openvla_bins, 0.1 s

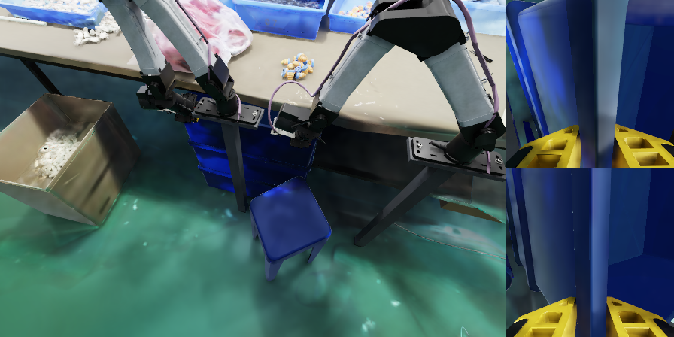R 160 -121 813, -1 -7 100, 22 -97 -6, 19. L -214 -210 880, 23 0 97, 22 -97 -5, 19. Camera 501, -3 -57 -82

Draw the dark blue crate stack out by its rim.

128 127 126 128 128 128 9 128 127 126 127 128 128 11
